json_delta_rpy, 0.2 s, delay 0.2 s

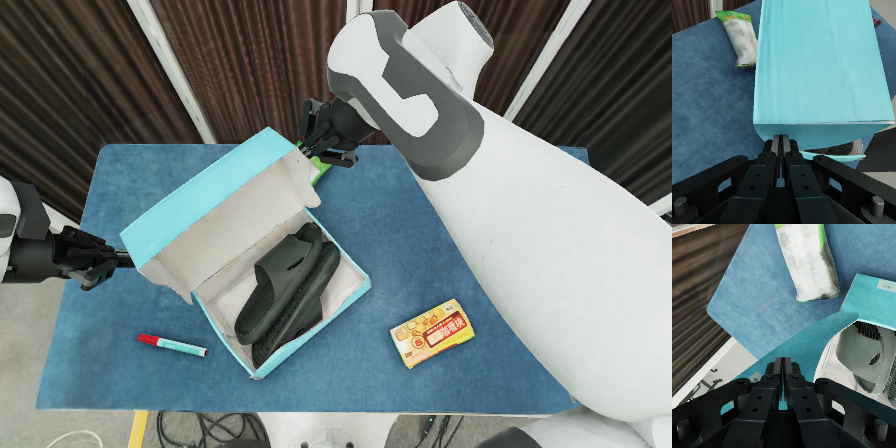R 621 82 254, -12 65 -75, -63 -63 -45, 1. L 410 332 260, 24 -58 -78, -65 -69 32, 1. Camera 256 -8 868, 36 4 -93, 9 -100 -1

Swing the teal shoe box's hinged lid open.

{"right": {"position": {"x": 16.2, "y": 15.8, "z": -27.0}, "rotation": {"roll": 1.6, "pitch": -1.7, "yaw": 0.1}, "grip": 0.00}, "left": {"position": {"x": 16.1, "y": 16.3, "z": -28.9}, "rotation": {"roll": 2.4, "pitch": -2.3, "yaw": 0.2}, "grip": 0.00}}
